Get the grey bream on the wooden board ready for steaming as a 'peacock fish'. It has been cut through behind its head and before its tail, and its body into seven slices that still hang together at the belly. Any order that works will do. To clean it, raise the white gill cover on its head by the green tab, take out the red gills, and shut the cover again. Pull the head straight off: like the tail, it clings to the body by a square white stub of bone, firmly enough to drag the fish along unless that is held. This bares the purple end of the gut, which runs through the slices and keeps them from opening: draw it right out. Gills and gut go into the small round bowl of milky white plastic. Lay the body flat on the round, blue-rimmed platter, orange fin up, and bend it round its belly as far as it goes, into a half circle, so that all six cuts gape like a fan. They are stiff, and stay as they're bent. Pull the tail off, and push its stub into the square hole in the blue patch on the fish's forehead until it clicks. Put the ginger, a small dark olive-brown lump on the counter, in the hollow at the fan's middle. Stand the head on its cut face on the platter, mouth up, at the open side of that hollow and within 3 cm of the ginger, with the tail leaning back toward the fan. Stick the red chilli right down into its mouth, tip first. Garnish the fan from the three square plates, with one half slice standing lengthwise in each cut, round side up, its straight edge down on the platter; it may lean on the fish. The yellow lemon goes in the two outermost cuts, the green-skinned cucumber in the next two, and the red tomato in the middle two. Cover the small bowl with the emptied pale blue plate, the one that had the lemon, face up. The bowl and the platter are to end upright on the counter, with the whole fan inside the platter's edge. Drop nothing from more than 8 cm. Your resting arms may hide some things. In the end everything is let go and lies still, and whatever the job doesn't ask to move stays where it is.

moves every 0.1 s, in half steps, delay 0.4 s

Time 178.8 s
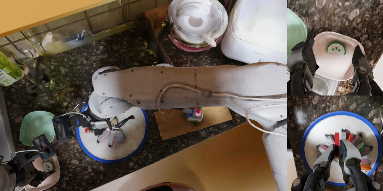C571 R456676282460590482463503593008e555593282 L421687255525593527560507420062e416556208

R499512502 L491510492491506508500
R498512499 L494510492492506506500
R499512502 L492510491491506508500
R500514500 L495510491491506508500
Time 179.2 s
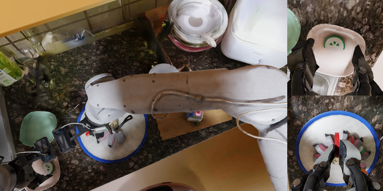C571 R456679280465592484450496587008e552593281 L418690253521596520556505417062e417557210

R499512502 L495510491491506508500
R499512502 L493512489489506507500
R499512502e502518501 L494510492489506507500e504508511
R499508502e502514501 L495506496495504503500e499506504
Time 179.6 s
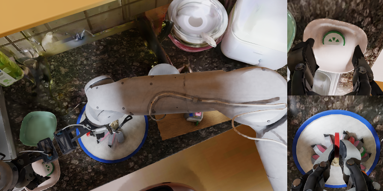C571 R455682280465592484449495586008e551595281 L416691251516598514552503415062e420557213

hold
R499498504 L500504497
L498504496
L498504496
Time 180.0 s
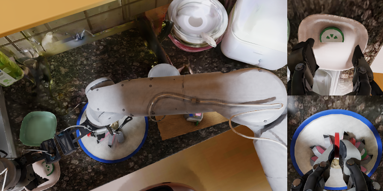C571 R455684280466593484448495586008e550597281 L415693250512599507548500413062e422558216

L498504496
L498504496
hold
hold
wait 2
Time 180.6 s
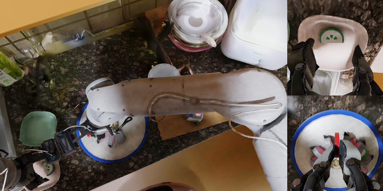C571 R455684280466593484449495586008e550597281 L415693250513599507548500412062e421558216

R500504500 L497504503499504502500
R500506500 L496508505499506502500
R500510500 L499510504500508500500
R500512500 L499512502500508500500
R500510497 L500508503
R500512497 L500508503500504500500
R500514497 L501510506
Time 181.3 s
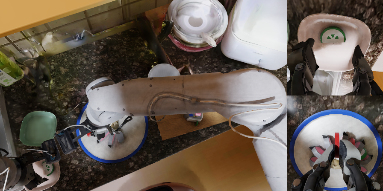C571 R455684280465593485449495586008e550597281 L414694250512599506546500411062e421559217

R501516496 L500512503
R501516496 L502512501
R503516497 L502510501
R503516500 L503510503
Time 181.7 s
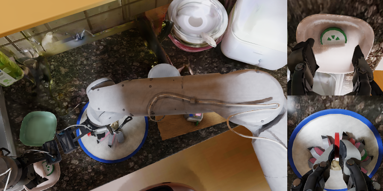C571 R455686281465592485449495586007e550598281 L413696250512599506543500410062e421561218

R503516500 L503510503
R506516499 L503510503
R507514498 L502510501
R507514501 L502510501
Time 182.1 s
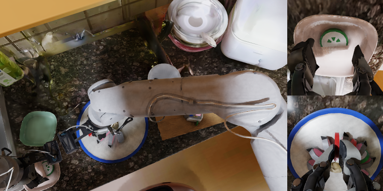C571 R456688281465592485449495586007e550600281 L413698250512599506542500409062e420563219

R506516499 L503510500
R506514499 L503508503
R504510498 L503504503
R503506500 L503502503
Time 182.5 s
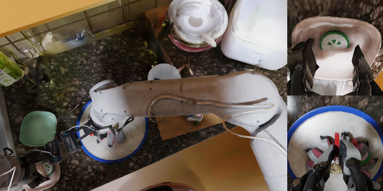C571 R456691281465592485449495586007e550601281 L413700250512599506542500409062e420565220

R501504498
hold
hold
hold
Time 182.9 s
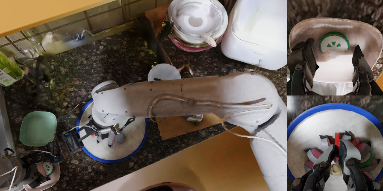C571 R457692281465593485449495586007e550602281 L413702250512599506542500409062e420566220

R500500500 L500500500
hold
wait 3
R500500500500500500514 L500500500500500500460
R500498500500500500514 L500500500500500500460
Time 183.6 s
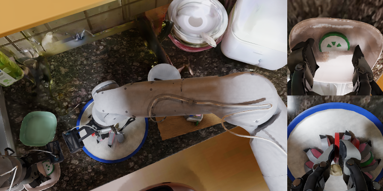C571 R457693281465593484449495586007e550602281 L413702251512599506542500409062e420566220

R500490500500500500512 L502502494498500499460
R500482500 L502502494498500499460
R500460500 L502500494497500500460
R502442501500502500500 L502500494497500500460
R501446506495518503500 L502500494
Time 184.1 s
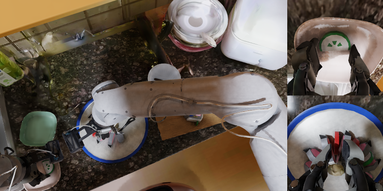C571 R457692282465593484449495586019e551601281 L413701251512599507542501409049e420566220

R502462507488530505500 L501498496
R508474506485534503500 L501486496
R506472508485534503500 L501472496
R506472508486534504500e536512509 L502456504
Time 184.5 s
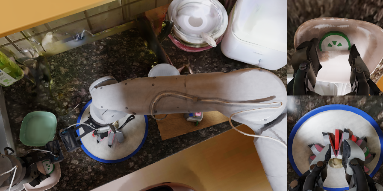C571 R457685282465592484452496588021e552598282 L413701251512599506542501409049e420566220

R508472509486534504500e538514511 L504448508
R507474504483534504500 L514452517504500495490
R506474505483534504500 L522460524508500491490
R506474505482534503500 L534464534509502486490e486486476
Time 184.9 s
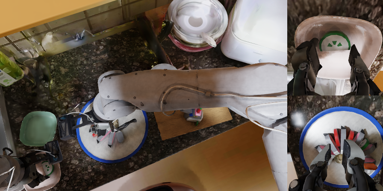C571 R458679283459590485475505597021e558597283 L413698250512599505542499409049e420563219

R506474505479532503500 L542462540508502484490e485490477
R506474505481530505500 L546462548510502482490
R508474506481532505500 L545462546510502482490
R508474506479532506500e533522504 L545462546510500485490
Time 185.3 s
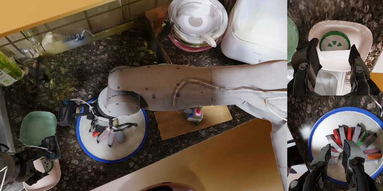C571 R459674285452587486499515599021e564598285 L417690254517598508542500409049e421558216

R506474508479532506500e531524503 L544462544510500485490
R506474505478532505500 L545462546508502484490
R505472504478532505500 L544462544508502484490
R506472505479530506500 L545462546510502485490e486504488
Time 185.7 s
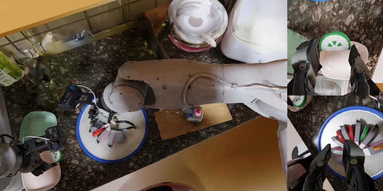C571 R460668287447583486522529593021e570599285 L426683262529595513541500409049e420557213

R508474506481530505500 L545464543510500485490e483506489
R506474508478530505500 L545464543511500481490
R503472505475530505500 L545466540509502479490
R505474507475530505500 L539470535511502481490
